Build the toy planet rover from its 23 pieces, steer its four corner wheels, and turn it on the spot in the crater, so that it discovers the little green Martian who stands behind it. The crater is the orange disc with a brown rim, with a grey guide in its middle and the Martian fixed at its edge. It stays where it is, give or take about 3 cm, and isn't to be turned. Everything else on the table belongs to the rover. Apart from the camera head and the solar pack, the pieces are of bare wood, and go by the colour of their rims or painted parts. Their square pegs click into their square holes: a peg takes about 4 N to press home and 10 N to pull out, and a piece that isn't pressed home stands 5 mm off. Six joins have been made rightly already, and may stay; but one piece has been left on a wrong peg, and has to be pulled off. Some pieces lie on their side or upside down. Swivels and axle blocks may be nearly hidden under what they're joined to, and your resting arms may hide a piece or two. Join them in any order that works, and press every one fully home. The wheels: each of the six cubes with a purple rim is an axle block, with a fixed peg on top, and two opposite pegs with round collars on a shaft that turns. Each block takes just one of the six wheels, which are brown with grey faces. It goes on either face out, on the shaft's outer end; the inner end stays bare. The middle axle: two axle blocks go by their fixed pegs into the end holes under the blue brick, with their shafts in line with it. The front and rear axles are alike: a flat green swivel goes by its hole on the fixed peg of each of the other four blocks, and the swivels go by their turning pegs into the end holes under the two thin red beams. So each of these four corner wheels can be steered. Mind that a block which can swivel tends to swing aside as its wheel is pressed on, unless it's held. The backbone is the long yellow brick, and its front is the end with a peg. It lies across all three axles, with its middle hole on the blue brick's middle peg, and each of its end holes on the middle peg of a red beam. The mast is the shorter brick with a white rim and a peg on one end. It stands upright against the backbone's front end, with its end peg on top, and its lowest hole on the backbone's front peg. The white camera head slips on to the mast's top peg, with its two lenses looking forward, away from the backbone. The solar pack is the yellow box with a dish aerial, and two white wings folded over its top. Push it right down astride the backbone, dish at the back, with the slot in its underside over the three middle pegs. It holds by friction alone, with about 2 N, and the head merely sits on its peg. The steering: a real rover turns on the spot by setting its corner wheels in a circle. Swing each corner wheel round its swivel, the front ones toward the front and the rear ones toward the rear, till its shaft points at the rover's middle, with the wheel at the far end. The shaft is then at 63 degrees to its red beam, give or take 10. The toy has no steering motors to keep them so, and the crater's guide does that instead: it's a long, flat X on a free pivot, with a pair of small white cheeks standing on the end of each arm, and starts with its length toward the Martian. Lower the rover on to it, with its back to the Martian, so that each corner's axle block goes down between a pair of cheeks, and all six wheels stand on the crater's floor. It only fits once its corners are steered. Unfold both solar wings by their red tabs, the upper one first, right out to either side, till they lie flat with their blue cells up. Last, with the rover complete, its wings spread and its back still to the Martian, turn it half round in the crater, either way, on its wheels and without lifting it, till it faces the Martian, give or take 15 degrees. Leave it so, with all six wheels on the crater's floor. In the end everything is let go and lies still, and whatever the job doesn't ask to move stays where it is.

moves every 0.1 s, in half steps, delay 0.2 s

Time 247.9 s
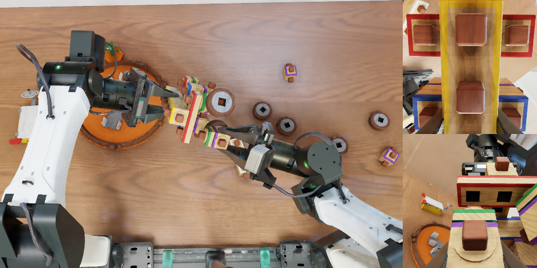C571 R501657301404490526526438574031 L480657319587549509526439575031

R501506498
R500504500
hold
hold
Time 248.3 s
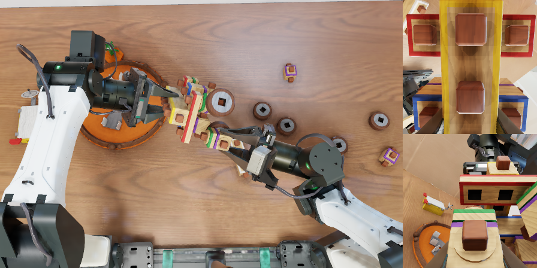C571 R502657300404490526526438574031 L480657319587549509527439575031

hold
hold
R494494501
R487490500
R482486501
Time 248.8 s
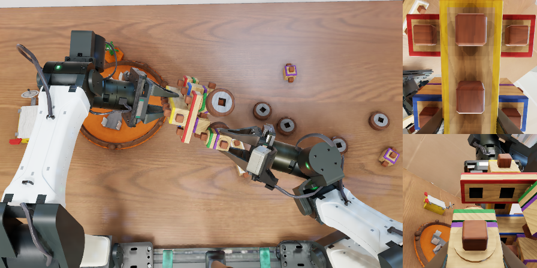C571 R502658300404491526526439575031 L480657319587549509527439575031

R476480504
R481478505508502503490
R485476509509502505490
R490478510508502503490
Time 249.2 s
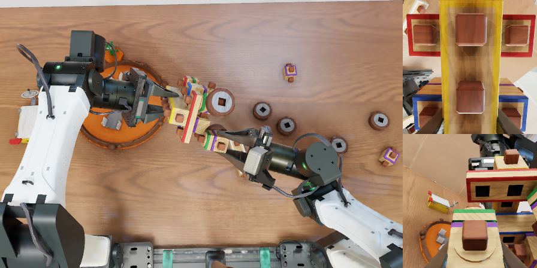C571 R500659300404493525525441577031 L480657319587549509527439574031

R491480508508502503490
R491480508506500502490
R491482508506500502490
R492486507
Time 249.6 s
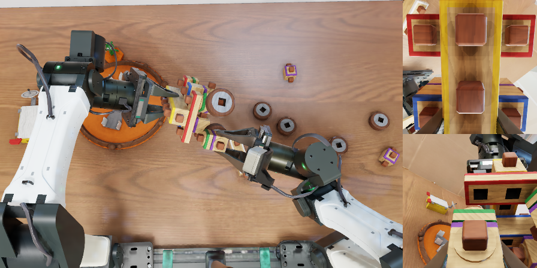C571 R500658300404492526526440576031 L480657319587549509527439574031

R495496503
R496498502
hold
hold
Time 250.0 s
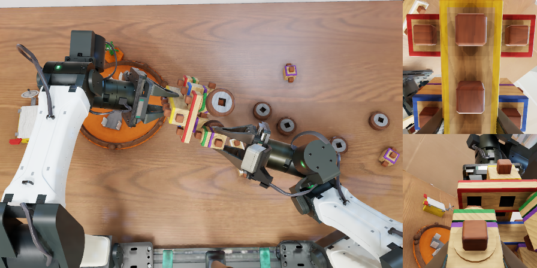C571 R499656301404491526526439575031 L480657319587549509527439574031

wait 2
R497498500
R494498498
R493498499
R492498501
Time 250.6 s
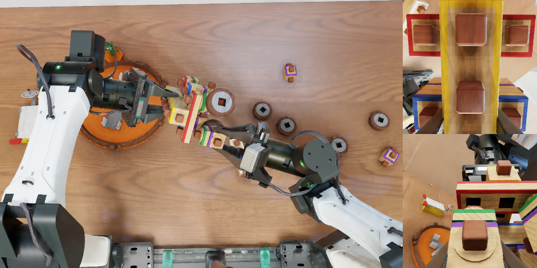C571 R498656301404490525526438574031 L480657319587549509527439574031

R494500501
hold
R500504503
R500504503
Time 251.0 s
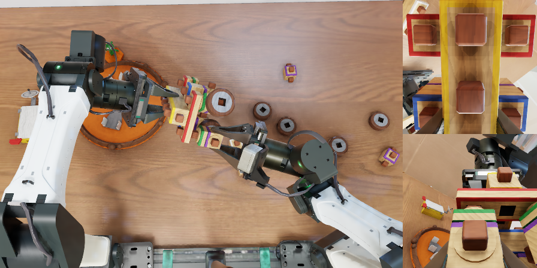C571 R497655301404490525526438574031 L480657319587549509527439574031

R500504503
hold
hold
hold
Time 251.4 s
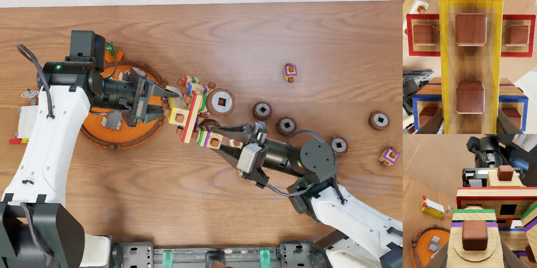C571 R497655301404490525526438574031 L480657319587549509527439574031

R499500502
hold
R496500502
R493500502
R492498501
R493496499
R494496498
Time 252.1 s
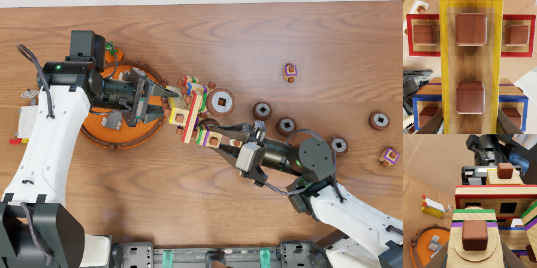C571 R497656301404491526526439574031 L480657319587549509527439574031

R494496498
R494496498
R494496498
R495496496
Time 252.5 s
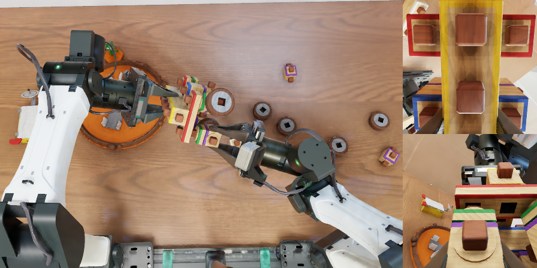C571 R497656302404491526526439574031 L479657319587549510527438574031

R497496498
R497496498
R497496498
R502498497
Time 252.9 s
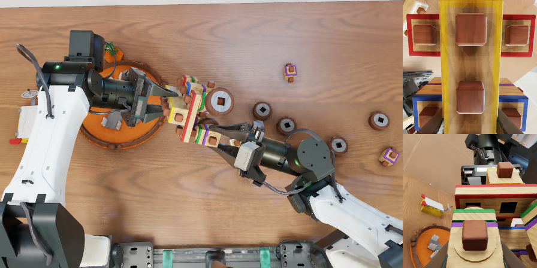C571 R496656302404491527526439574031 L479657319587549510526438574031

R511500496
R521504496
R532510495
R538514494
R543526494494500498490
R534530489491500498490
R526526487491500498490
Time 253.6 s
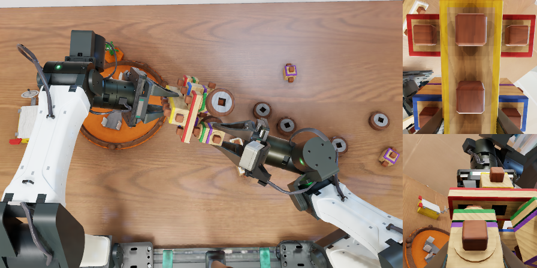C571 R499655302404489526527436572031 L480657319587549509527438574031

R519520489493500499490
R519518492493500499490
R519520492493502499490
R518520494491502498490
